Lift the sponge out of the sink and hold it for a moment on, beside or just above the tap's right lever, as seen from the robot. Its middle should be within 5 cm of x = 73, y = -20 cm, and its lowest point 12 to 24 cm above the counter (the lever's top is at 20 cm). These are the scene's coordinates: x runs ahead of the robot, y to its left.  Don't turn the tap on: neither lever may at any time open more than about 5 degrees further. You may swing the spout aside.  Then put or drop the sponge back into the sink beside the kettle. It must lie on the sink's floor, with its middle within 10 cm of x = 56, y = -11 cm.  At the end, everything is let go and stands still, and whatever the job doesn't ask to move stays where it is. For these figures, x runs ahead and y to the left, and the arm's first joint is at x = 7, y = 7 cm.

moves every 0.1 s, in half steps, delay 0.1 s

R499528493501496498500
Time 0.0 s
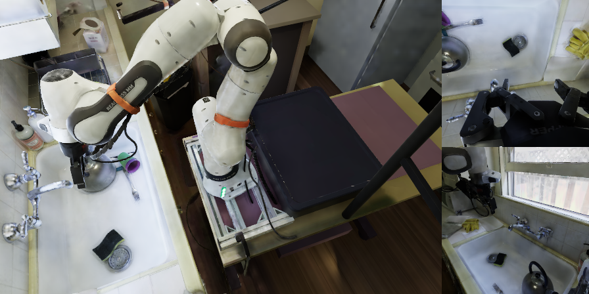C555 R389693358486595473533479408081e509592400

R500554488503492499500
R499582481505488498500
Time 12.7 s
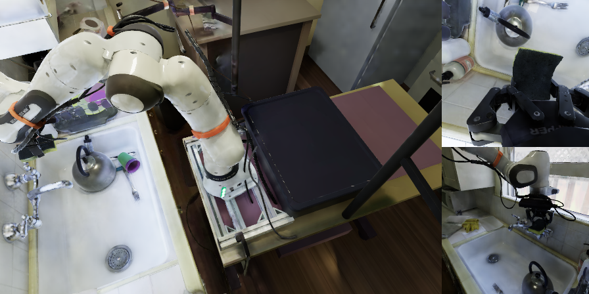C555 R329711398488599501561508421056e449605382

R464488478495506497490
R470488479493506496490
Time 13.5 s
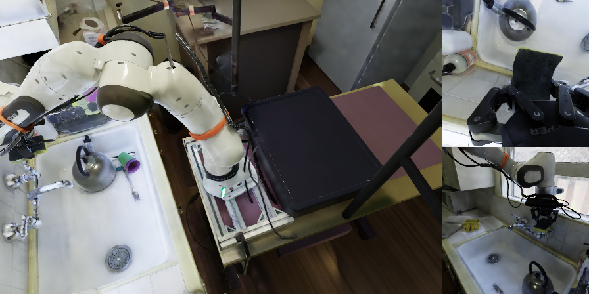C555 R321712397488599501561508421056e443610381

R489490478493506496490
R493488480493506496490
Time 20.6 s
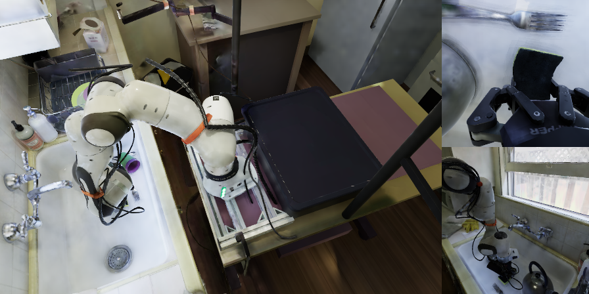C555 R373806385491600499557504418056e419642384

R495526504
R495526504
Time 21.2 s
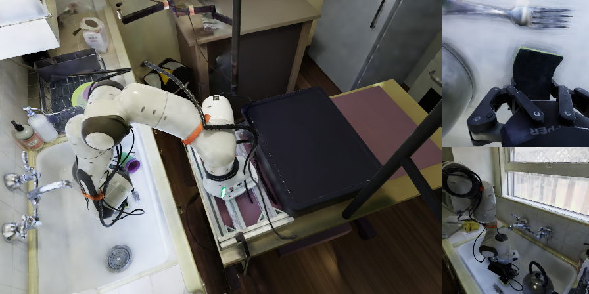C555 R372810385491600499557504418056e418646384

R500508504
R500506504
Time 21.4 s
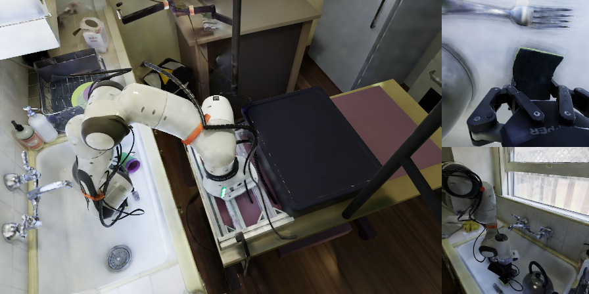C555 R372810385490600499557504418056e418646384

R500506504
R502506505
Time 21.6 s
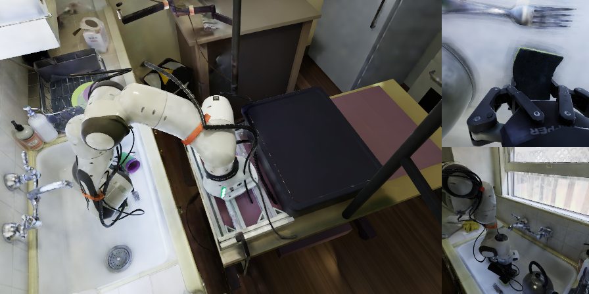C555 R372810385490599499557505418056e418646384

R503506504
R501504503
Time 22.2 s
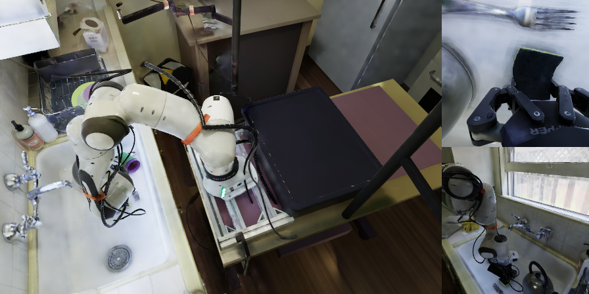C555 R372811386489599499558506419056e417647385

hold
hold
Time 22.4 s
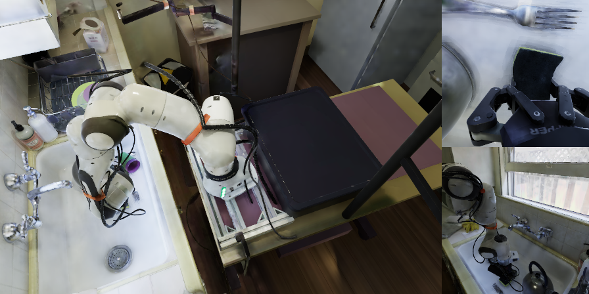C555 R372811386489599499558506419056e417647385

hold
R502498501500500500525
R500498500500500500525
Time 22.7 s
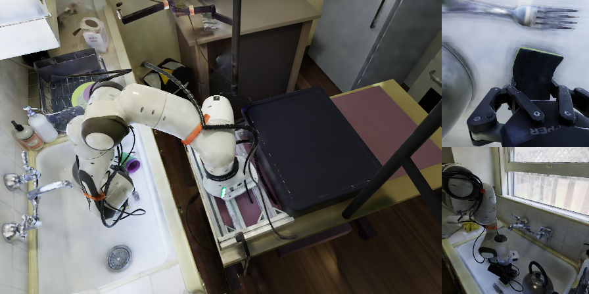C555 R372811386489599499558506419056e417647385

R502498501500500500525
R500498500500500500519
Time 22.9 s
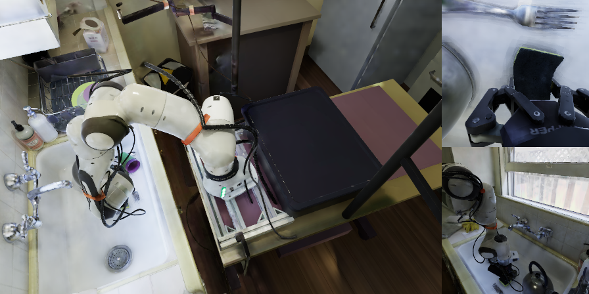C555 R372811386489599499558506419066e417647385

R502498501500500500511
R502498501
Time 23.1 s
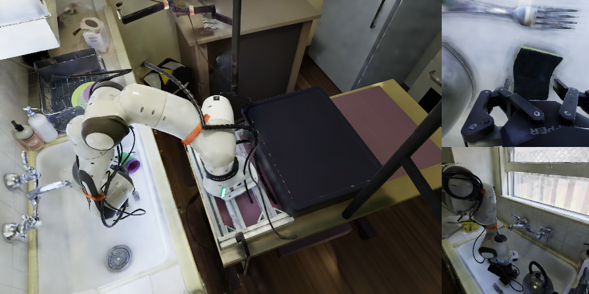C555 R372811386489599499558506419079e417647385

R502498501
hold
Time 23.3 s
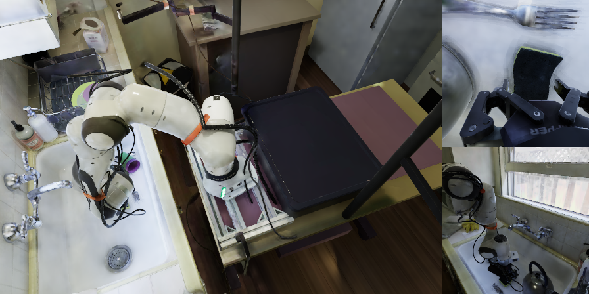C555 R372811386489599499558506419081e417647385

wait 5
R504476500
R509452500
R516420504
R525394509
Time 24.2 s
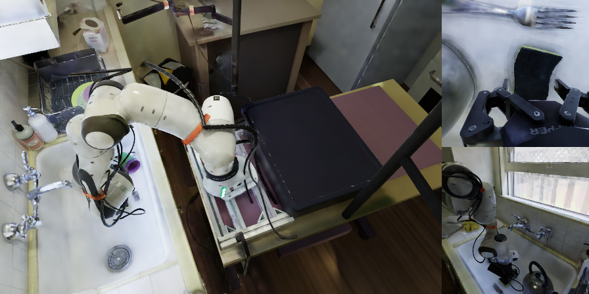C555 R372809386489599499558506419081e418645385

R527380505
R529376502
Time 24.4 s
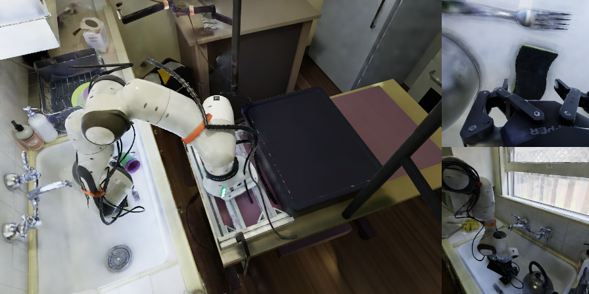C555 R372803386487599500559507419081e420639385

R526386498498502495500
R523396495499502493500
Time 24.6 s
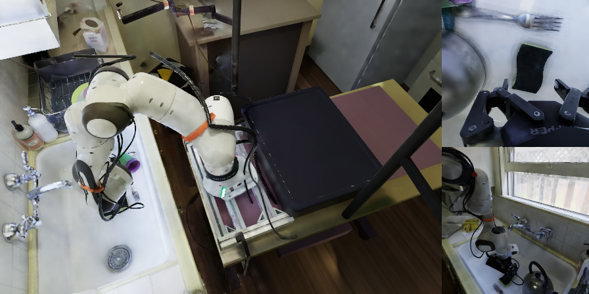C555 R372794386486599499559507420081e424632385

R522428494499502493500
R518456492499504493500
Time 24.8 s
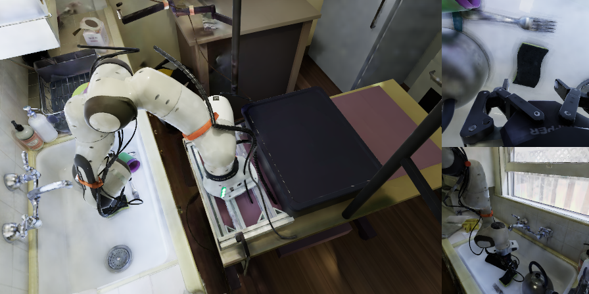C555 R373788387487599499560507420081e427626384

R518478492499506493500
R516492495501506494500
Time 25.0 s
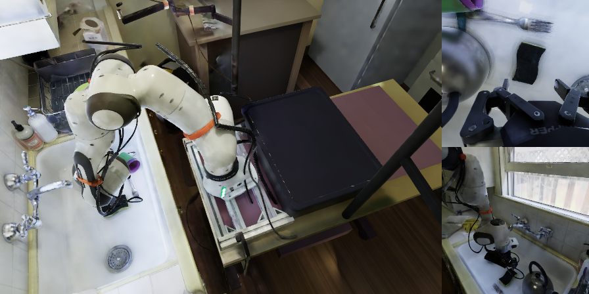C555 R373784386487599499561507421081e430623383

R511496497500506496500
R507494495500506496500
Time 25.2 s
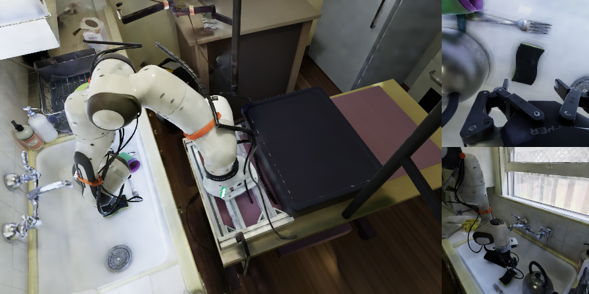C555 R374784386488599499561507421081e430623383

R505494496499506497500
R502492496
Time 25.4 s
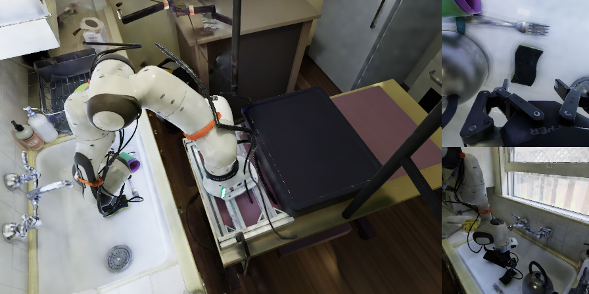C555 R375784386489599499560506420081e430622382

R499494497
hold
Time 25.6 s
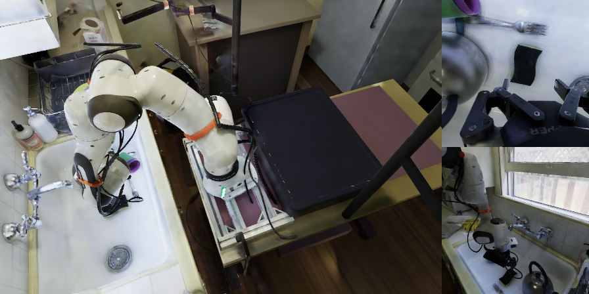C555 R375784386489599499559506419081e431622381

hold
hold
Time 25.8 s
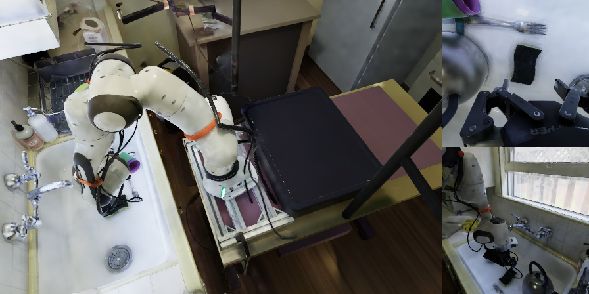C555 R375783386489599499559506419081e431622381

hold
hold
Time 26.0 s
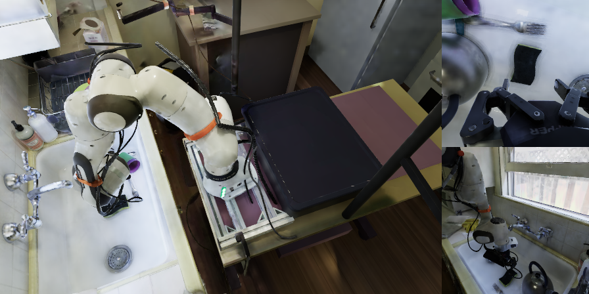C555 R375783386489599499558505419081e431622381

hold
hold
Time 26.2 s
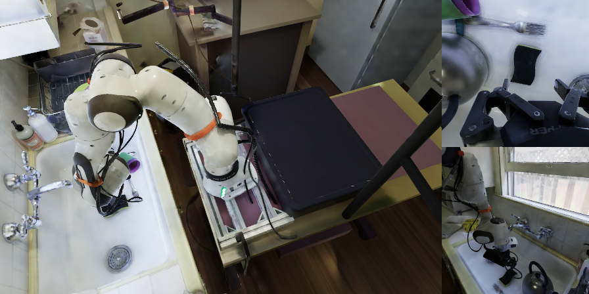C555 R375783386490599499558505419081e431622381

hold
hold
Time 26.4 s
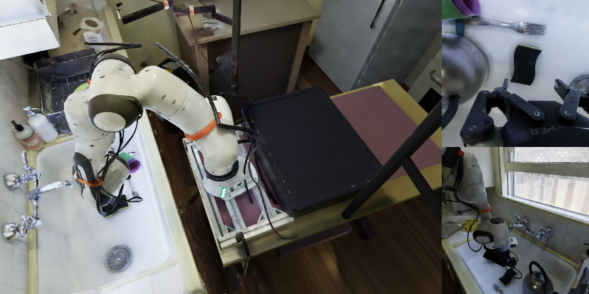C555 R375783386490599499558505419081e431622381

hold
hold
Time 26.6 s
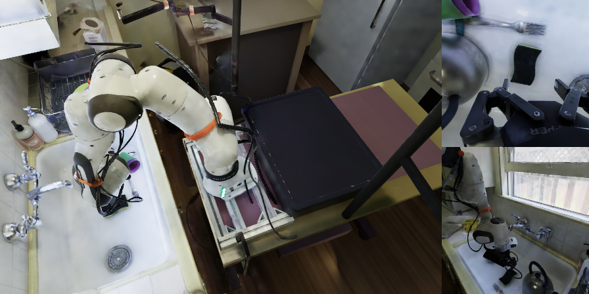C555 R375783386490599499558505419081e431622381

hold
hold
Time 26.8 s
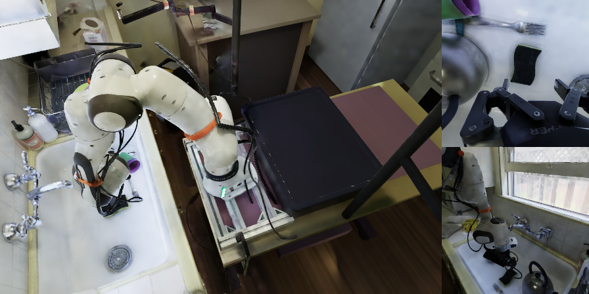C555 R375783386490599499558505419081e431622381

hold
hold
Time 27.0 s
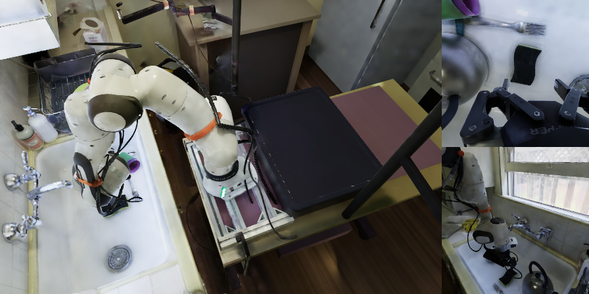C555 R375783386490599499558505419081e431622381

done
